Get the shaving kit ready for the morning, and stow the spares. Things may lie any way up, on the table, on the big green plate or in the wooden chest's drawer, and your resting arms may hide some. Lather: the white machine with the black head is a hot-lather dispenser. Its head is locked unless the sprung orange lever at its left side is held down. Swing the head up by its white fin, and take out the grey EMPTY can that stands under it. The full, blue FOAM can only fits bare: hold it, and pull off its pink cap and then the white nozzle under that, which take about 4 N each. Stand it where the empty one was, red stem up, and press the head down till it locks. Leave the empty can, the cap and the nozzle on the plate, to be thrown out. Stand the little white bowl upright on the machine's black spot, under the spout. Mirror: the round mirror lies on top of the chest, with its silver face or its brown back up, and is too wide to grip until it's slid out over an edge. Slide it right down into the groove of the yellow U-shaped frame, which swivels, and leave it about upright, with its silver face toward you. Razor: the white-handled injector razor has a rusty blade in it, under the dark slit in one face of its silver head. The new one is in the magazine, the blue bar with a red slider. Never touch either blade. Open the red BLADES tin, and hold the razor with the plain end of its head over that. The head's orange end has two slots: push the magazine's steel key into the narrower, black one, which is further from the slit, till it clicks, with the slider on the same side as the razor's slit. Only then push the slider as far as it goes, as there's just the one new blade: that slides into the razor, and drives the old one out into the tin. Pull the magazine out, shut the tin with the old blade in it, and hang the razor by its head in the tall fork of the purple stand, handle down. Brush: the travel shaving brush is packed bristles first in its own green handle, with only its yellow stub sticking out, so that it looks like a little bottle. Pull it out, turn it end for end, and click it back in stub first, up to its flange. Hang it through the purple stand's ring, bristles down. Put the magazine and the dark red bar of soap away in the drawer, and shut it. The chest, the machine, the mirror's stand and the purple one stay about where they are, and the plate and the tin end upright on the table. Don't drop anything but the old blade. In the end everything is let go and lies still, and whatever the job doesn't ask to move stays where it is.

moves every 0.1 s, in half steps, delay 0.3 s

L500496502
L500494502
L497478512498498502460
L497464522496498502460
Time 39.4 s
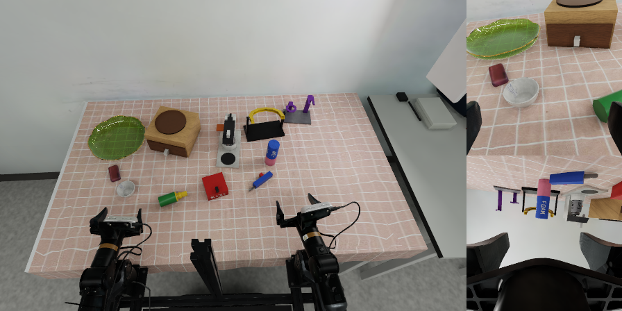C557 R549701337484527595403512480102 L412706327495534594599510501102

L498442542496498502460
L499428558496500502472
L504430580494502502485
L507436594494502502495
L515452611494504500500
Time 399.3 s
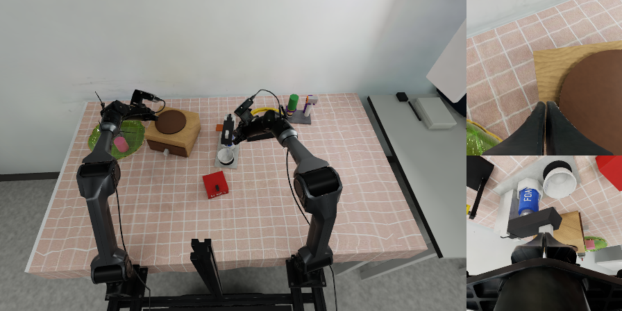C557 R500697401449577539441502419000 L417707435527572564592500462000

R500490496 L504482506
R500490496 L504480506506500498500
R500490496 L504482506
R500492498 L502484506
R500494498 L502484506
L502484506
L500486506
L500486504
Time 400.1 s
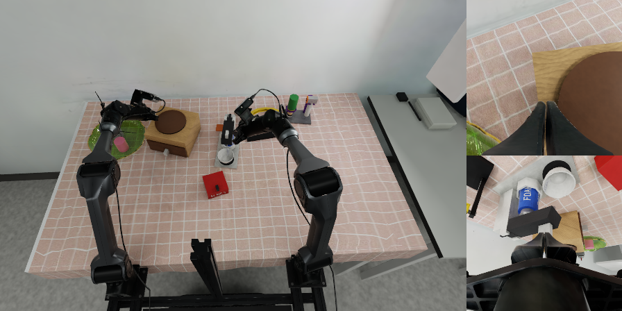C557 R500697400449577539441502419000 L418707435527572564592499461000

L500486504
L500486504
L500486504
L502486504
L502488504
L502486504
L500486504
L500486504
L500486504
L500486504
R498494502 L502490504
R498490502 L502492504
R494462506502498500532 L502504506
R490440510502496500532 L500516504
R487404511506496498522 L500528504
R488386509506496498500 L502540502
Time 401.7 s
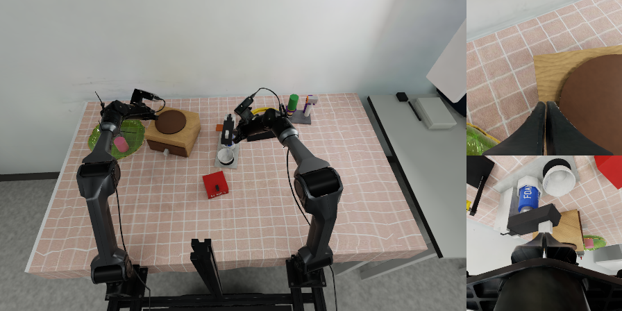C557 R500695401449577539441502419005 L418706436527571565592500462000

R471406515518492495500 L500544502
R455432522528488493500 L502544502
R426484536549480486500 L502542500
R402520549565474483500 L502540500
R393544551579472478500 L502534498
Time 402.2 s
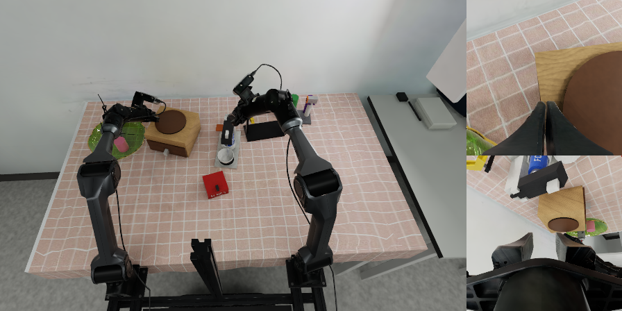C557 R498672404448572546443511418031 L417711437527570566592501462000

R396558545585476472500 L502538496
R411556528590482464500 L502538494
R421548512592486462500 L504538492494500500500
R438538493594490457500 L509538488492500500500
R447534477594494453500 L513538487492500500500
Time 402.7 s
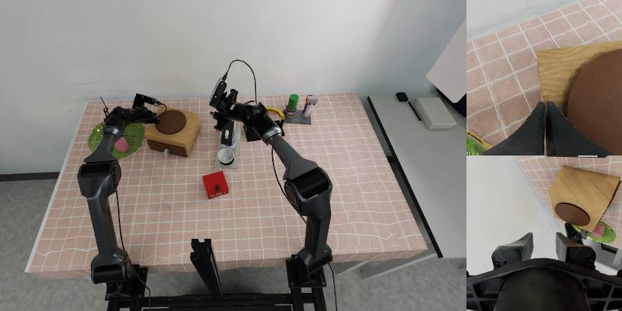C557 R480675411446552566462555426031 L417712438527568568593501462000

R469544472584504454500 L523538483492500502500
R481554469574510458500 L531538481490502502500
R489580477554508469500 L539538478490504500500
R493600486537506480500 L547538474488506499500
R494612490521504489500 L551538472488506499500
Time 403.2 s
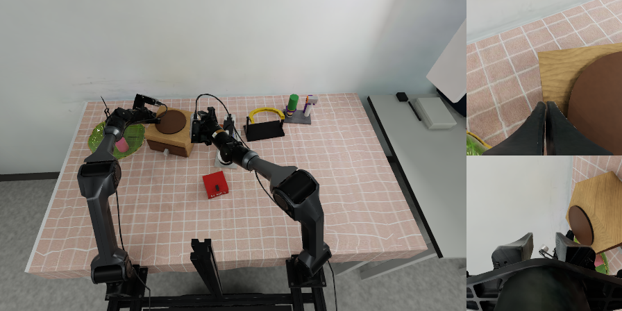C557 R468683408451520585491596472031 L417712438525567570593502464000

R495614488512500495500 L555538471488506497500
R493598486508498498500 L555540471488506497500
R493584484506496500500 L557538471488506497500
R493560484504496500500 L559538471486506497500
R495544484 L562538469486508497500
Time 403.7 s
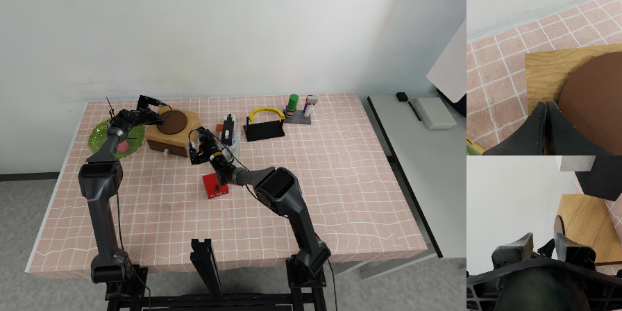C557 R468702406456508589503600493031 L421712437524566571594504465000

R495528488 L562538469486508497500
R496518490 L558538469488508499500
R496516492 L558538469486506499500
R496514492 L558538469486506499500
R496516492 L558538469486508499500
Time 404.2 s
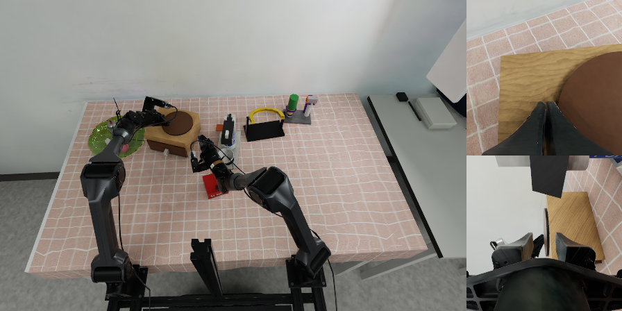C557 R468711405455506589503600495031 L427712435524566571594503465000

R496516492 L556538467488508499500
R496514492 L554540469488508499500
R496514492 L552538468488506499500
R496516492 L547538470488506499500
R496516492 L541540472486506499500
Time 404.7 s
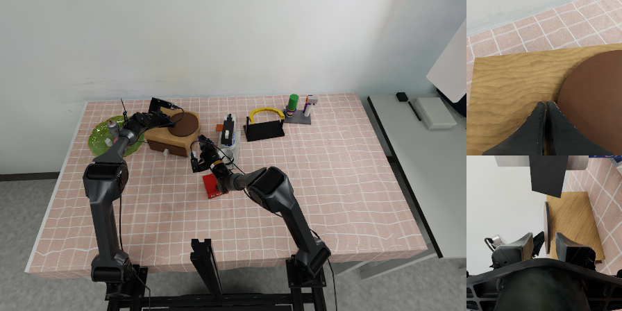C557 R468711405455506589503600495031 L433712433524566571594503465000

R496514492 L533538474486508499500
R496514492 L529538475486508499500
R496514492 L527538475488508501500
R496514492 L525538477488508501500
R496514492 L527538477488508499500
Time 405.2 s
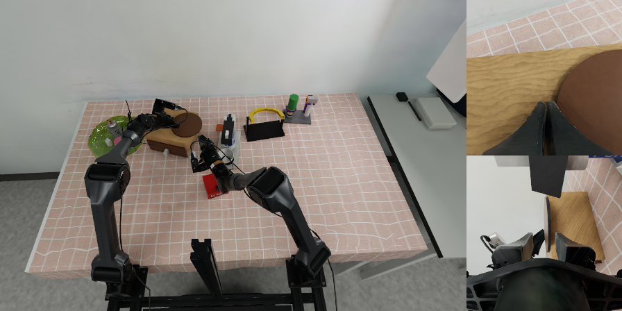C557 R468711405455506589503600495031 L437712432524566571594502466000

R498514492 L527538475486508499500
R498510494 L527538475486508499500
R500506498 L527538475488508501500
R500502500 L525538477488506501500
L525538477488508501500
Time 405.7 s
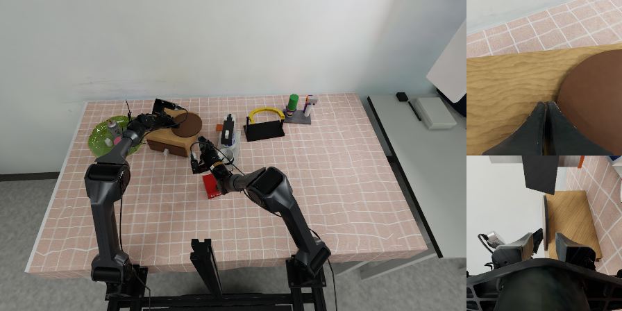C557 R467712404454506589503600495031 L437712432524566571594502465000

L527538475486508499500
L525538475486508499500
L527538475488508499500
L525538477488506501500
L525538477488506501500
L525538477486508499500
L525538477486508499500
L525538477488508499500
L525536477488508499500
